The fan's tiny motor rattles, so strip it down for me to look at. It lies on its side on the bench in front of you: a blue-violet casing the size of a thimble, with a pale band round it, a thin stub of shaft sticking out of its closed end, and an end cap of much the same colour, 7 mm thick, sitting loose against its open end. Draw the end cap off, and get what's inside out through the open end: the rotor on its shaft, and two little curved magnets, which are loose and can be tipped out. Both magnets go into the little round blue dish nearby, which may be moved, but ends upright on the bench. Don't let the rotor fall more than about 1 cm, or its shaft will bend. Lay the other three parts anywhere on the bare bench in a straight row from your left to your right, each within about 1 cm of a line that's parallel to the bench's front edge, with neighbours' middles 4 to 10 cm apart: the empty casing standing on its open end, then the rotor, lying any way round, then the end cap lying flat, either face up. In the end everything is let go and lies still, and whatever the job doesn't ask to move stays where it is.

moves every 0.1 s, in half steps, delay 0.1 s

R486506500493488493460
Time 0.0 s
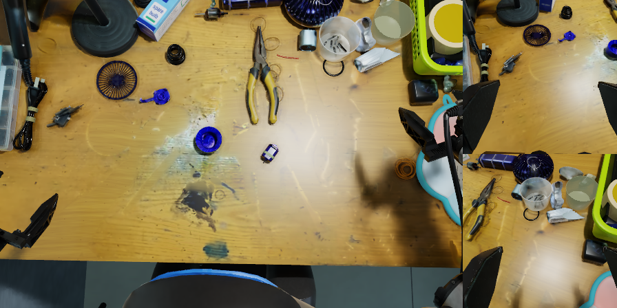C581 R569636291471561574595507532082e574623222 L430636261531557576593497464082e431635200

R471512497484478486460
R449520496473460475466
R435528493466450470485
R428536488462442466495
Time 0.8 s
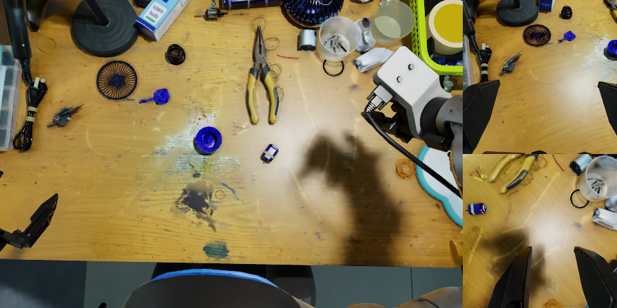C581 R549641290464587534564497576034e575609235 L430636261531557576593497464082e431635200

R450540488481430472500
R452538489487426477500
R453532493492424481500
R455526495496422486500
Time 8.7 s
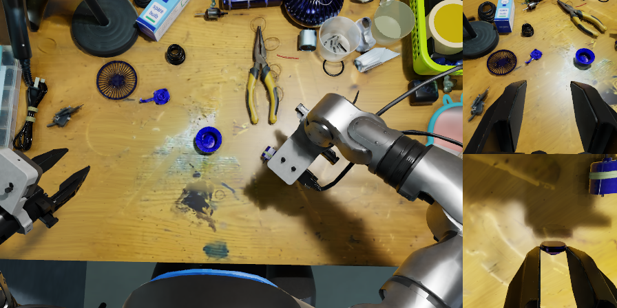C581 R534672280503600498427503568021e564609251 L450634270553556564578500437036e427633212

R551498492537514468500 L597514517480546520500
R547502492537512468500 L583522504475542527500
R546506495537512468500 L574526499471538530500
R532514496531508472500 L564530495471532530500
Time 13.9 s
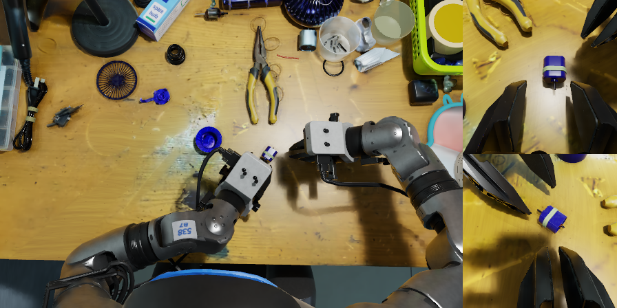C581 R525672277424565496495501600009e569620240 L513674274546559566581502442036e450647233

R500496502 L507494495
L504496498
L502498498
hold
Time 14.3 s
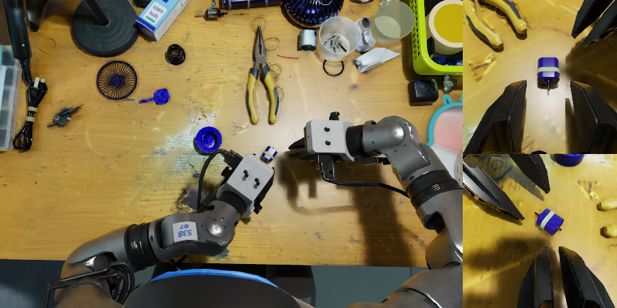C581 R525672278423564497496501600009e569620240 L514674274548558566581501441036e450647233

hold
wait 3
L505506507
L510514513
L512520521
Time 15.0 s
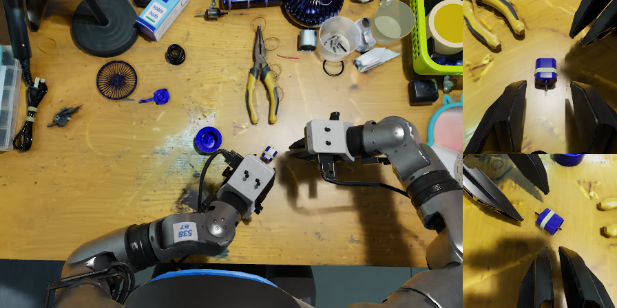C581 R525672278423564497496501600009e569620240 L515674274548558566580500441036e450647233

L511522523
L511520523
L508518521
L506508513
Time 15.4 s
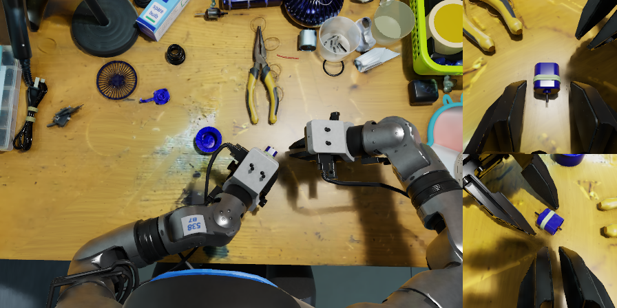C581 R525672278423564497496501600009e569620240 L517678277548558565581500441036e453648234

L503504508
L500500504500498502478
L500498504500498502478
L500498504500498500488
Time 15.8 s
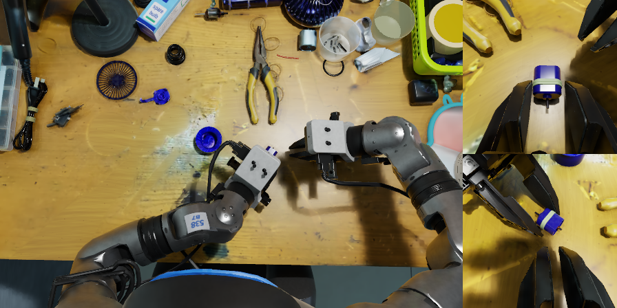C581 R525672278423564497496501600009e569620240 L517679278548559565581500441024e453648234

L498500504500500500493
L500498504500500500493
L500498504500498500494
L498496502500504500504
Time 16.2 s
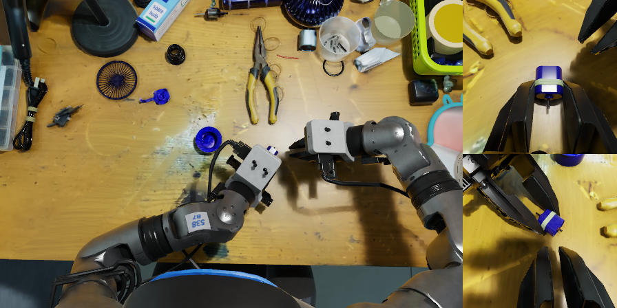C581 R525672278423564497496501600009e569620240 L517678278547558566581501441022e454648235

L500494500500512500490
L502494498500526500490
L504494496500536500504
L503498494498540500500
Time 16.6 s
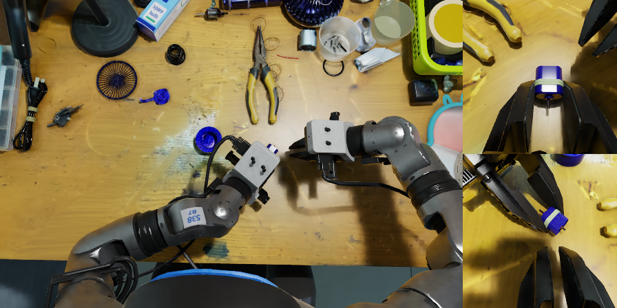C581 R525672278423564497496501600009e569620240 L517677279553558562575502434022e451646237

L505500491498542498490
L503502492498540498490
L500502496498540498490
L500500500500540500504
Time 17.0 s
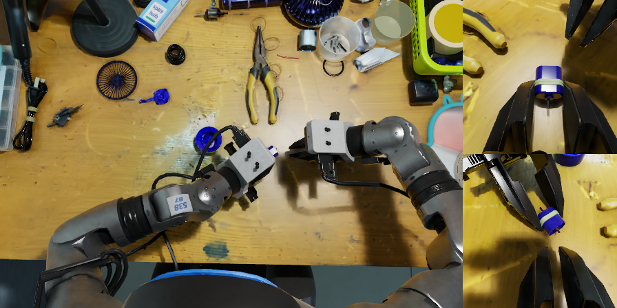C581 R525672278423564497496501600009e569620240 L518677278567559546557500418022e447642242

L500500502502540500500e490482517
L500500500502538500490e494484515
L496500504502538500490
L495496511504538500504
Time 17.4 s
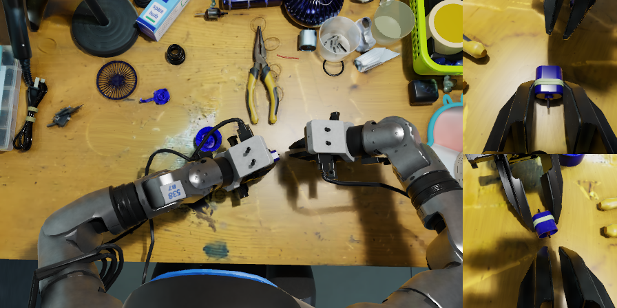C581 R525672278423564497496501600009e569620240 L518678276576559527535498406022e445638245

L495500505502538502500
L495502505502538502490
L495502507502538502490
L495502507502524500504
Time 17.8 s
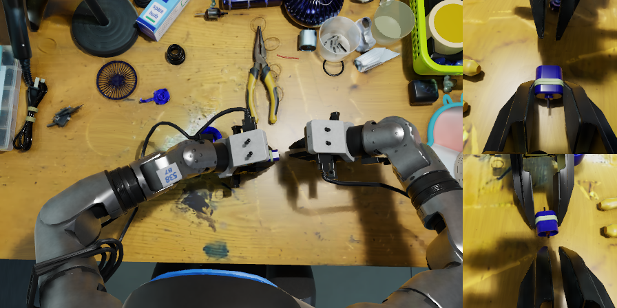C581 R525672278423564497496501600009e569620240 L518677276581558509512498401022e445635249

L497498506502512500500
L497496506502502500490
L497496508
L499496508
